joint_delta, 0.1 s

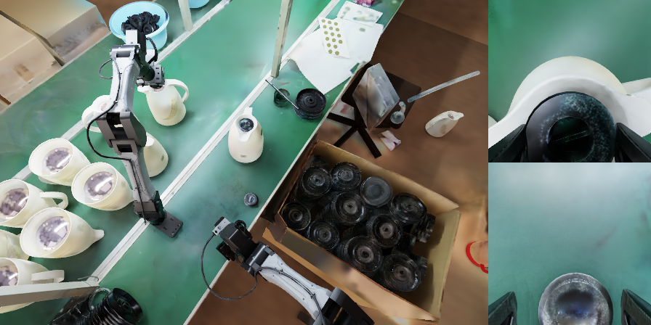R joints 82 122 84 -17 0 0, 78 124 38, 9 57 -82, 99 -15 0, 69. L joints 34 122 128 -71 0 0, 414 679 210, 35 24 -90, 56 -83 0, 58. Camera -5 2 959, 36 22 -90, 53 -85 0

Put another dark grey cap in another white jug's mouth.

R498507487499501497499 L500504502493501499460
